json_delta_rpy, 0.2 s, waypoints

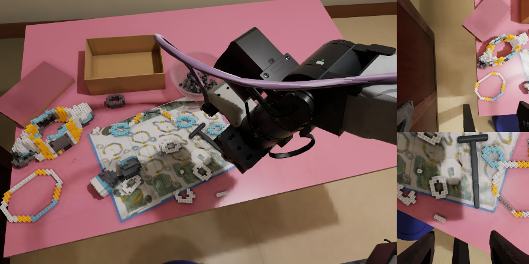R 253 -140 129, 20 11 -97, 56 -83 2, 49. L 277 355 309, 47 -1 -88, 1 -100 2, 90. Camera 60 -6 570, 46 -14 -88, -17 -98 7

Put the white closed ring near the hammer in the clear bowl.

{"right": {"position": {"x": 1.2, "y": 27.7, "z": -38.5}, "rotation": {"roll": -0.1, "pitch": 1.5, "yaw": 4.7}}}
